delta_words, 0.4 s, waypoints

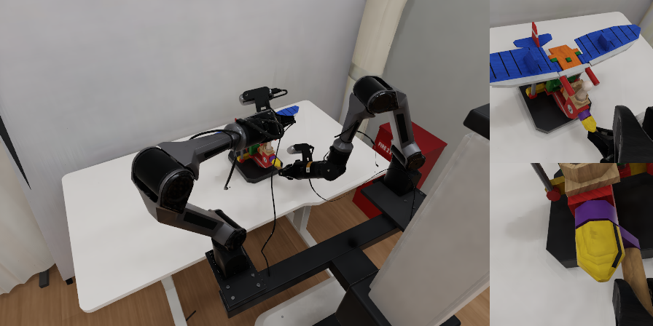R 140 763 772, -59 60 54, 80 34 49, 14. L 65 497 702, 10 55 83, 98 -22 2, 15. Camera 840, 0 68 73, 100 0 0

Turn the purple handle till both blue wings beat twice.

R right 20 up 30 away 10 cw 1 close 3 L right 1 near 1 tipaway 0 open 1
